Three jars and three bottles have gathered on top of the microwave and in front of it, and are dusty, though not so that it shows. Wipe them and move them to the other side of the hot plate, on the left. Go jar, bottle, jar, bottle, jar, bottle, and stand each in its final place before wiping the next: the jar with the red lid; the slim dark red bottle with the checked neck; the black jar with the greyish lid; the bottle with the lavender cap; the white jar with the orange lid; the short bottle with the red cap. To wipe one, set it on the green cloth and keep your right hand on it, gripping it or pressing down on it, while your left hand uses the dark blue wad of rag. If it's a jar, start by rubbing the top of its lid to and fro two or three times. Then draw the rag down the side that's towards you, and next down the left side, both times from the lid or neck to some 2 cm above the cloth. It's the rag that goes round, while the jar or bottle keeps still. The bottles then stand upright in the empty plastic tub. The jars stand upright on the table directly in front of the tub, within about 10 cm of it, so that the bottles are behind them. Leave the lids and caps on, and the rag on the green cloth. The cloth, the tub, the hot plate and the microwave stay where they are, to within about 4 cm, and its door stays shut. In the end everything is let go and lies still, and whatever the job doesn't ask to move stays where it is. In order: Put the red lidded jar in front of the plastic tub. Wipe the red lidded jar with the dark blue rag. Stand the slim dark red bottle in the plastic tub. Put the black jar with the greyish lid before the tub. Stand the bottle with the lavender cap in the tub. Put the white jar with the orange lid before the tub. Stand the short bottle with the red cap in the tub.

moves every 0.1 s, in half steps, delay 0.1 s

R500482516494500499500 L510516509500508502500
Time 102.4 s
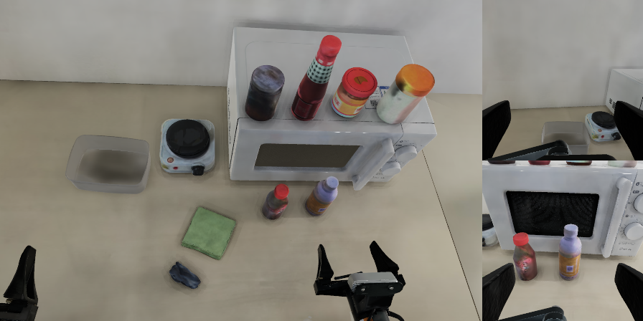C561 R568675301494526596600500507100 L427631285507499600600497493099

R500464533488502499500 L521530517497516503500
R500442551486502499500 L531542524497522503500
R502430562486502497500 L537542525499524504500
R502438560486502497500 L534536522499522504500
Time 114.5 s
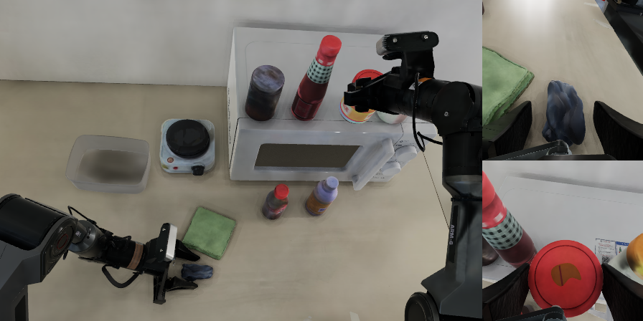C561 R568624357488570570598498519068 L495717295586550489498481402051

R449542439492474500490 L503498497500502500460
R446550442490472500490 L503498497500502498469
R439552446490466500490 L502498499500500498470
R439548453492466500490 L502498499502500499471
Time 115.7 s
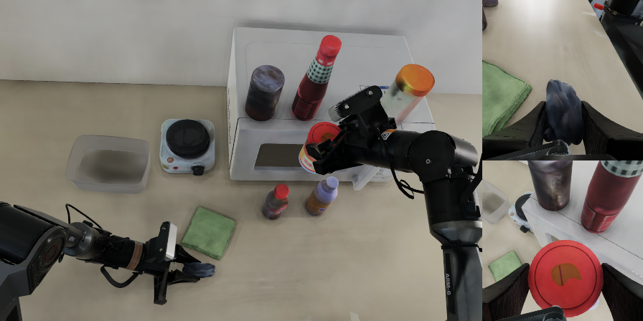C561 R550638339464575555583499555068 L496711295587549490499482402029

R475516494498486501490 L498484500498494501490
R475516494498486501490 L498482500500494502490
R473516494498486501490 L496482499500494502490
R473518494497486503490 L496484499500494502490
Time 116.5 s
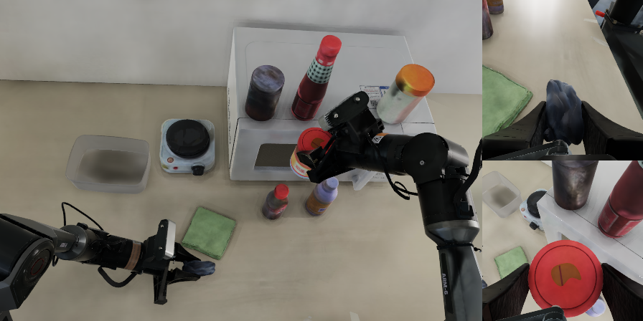C561 R546640337459575552577499564068 L496707295587549493502482402029

R488508499
R488508499
R490506500
R494506501
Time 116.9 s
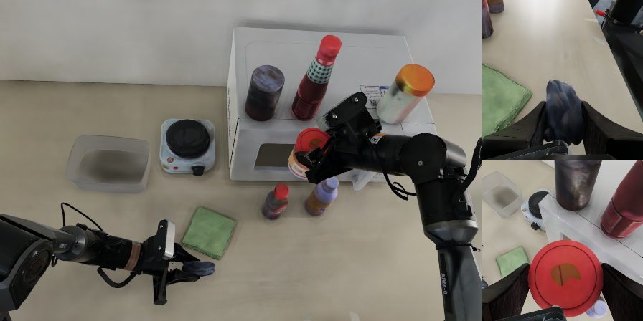C561 R545640337458575551577499564068 L496707295587550493503481402029

R498504501
R500504502
hold
hold
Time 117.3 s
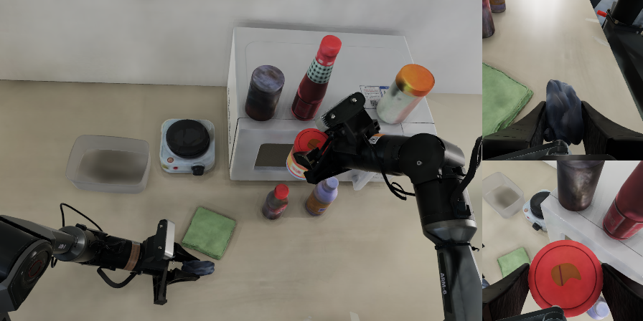C561 R544641337457575551576500565068 L496707295587550494504481402029

hold
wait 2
R486504499500494500490
R469508499502488500490
R454524495502478500490
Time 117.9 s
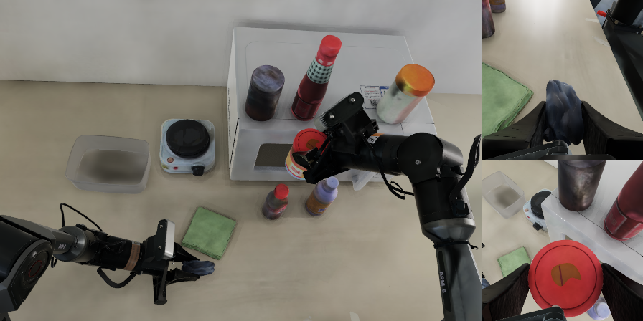C561 R543641337457575550576500566068 L496707295587550494504481402029

R444540493502470499490
R445542491500460498490
R447536490499454498490
R446534485499452498490
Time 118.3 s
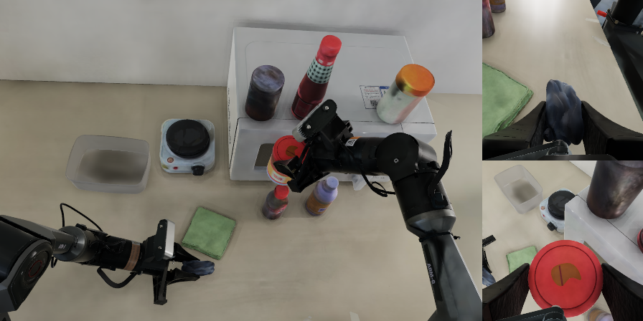C561 R535647336449575542563500577068 L496707295587550494504481402029

R443536478500450500490
R441540472500450500490 L489490510504490501490
R440548467500450500490 L481482518505480503490
R441556463498450500490 L471474526508468502490
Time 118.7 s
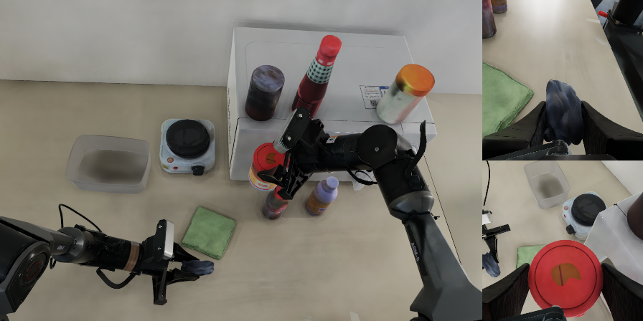C561 R526654335440575529542499591068 L495706295586550496506482402029

R441558461496450499490 L464470533510460502490
R443558462498452500490 L459468535512456503490
R446558459498454500490 L459468535514454503490
R448560459498456501490 L458468537514454501490
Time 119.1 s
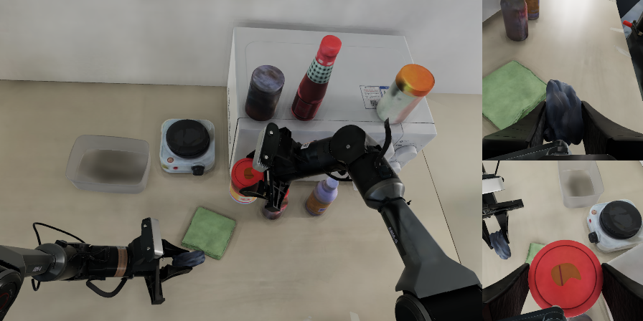C561 R517664331436576513518499598068 L490701299584551517527487405029

R451562464498460501490 L458468539514454503490
R452564468498462501490 L462468547512454503490
R454564471498464501490 L465470551510454502490
R455566471496464501490 L466470558508454502490
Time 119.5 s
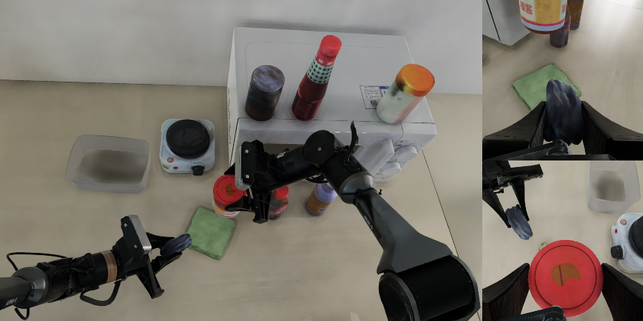C561 R509675327435576500497498600068 L483695305576550542552493415029

R459562472496466501490 L467472560508456502490
R471540473496474501490 L475480544506470501490
R477532476497478503490 L480480534506478501490
R480528479497482503490 L483478529506482501490
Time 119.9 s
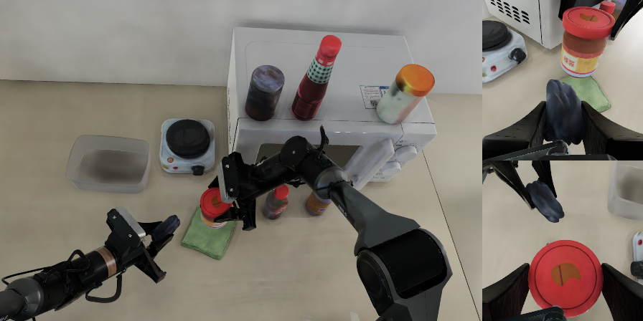C561 R503686325436576490483499599068 L478692312564550559569496428029

R482528479497484503490 L486476525506484501490
R485526478495484503490 L488478524506486501490
R491514477495488503490 L493482519506492501490
R495510476493490503490 L499486514
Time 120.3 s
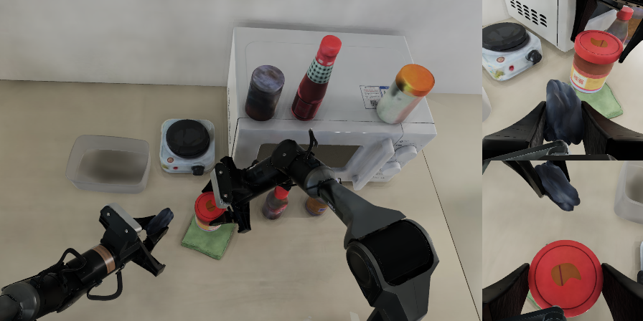C561 R500691324436576487477497597068 L475690315557550565576498435029

R497510477493492503490 L504488509
R499512477493492503490 L506488510
R499514477494492501490 L506488510
R499514477494492501490 L506488510
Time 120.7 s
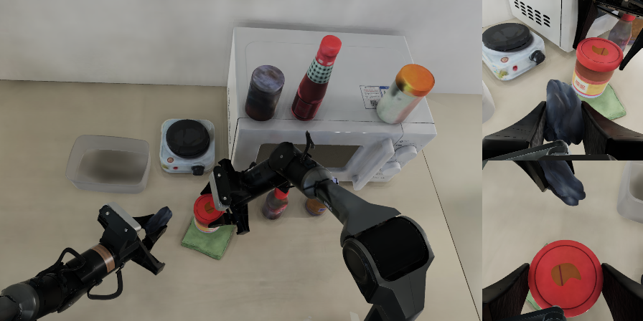C561 R500694324437576487476497597068 L475690315556550566576498436029

R497514477493492503490 L504492507
R499508477493492503490 L501496502
R500502475493492503490
R500496475493492503490
